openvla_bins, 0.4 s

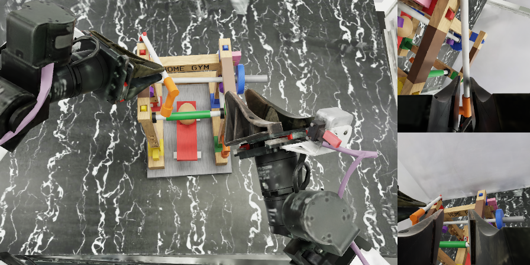R 68 -53 516, -20 -97 11, 85 -12 51, 32. L -74 -102 561, 55 -34 76, 34 -74 -58, 8. Camera 803, 2 -34 -94

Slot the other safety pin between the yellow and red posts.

99 138 131 131 146 133 90 146 116 149 114 148 124 0
